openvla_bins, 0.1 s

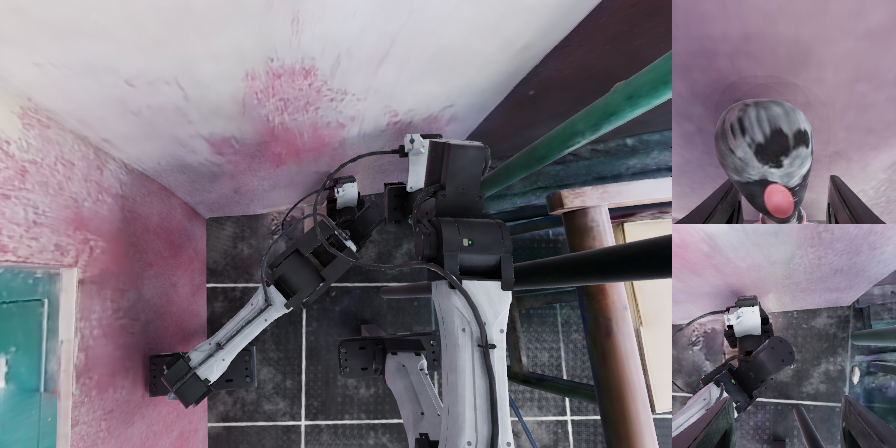R 117 -50 590, -7 -30 95, 100 -7 5, 53. L 8 -97 998, -21 -74 64, 98 -19 10, 44. Camera 1132, 3 -16 -99

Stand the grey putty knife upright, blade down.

128 128 128 128 128 128 137 128 128 128 128 128 128 0
